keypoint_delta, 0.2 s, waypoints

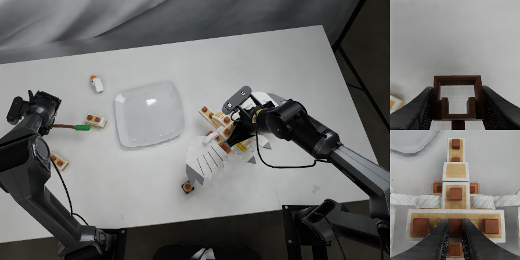R 82 665 302, -33 88 35, 74 1 67, 13. L -579 789 375, -58 81 9, 11 -3 99, 41. Camera 840, -5 92 40, 100 6 0

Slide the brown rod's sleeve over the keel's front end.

R510493500499497502477496488 L533485490517516457527513538
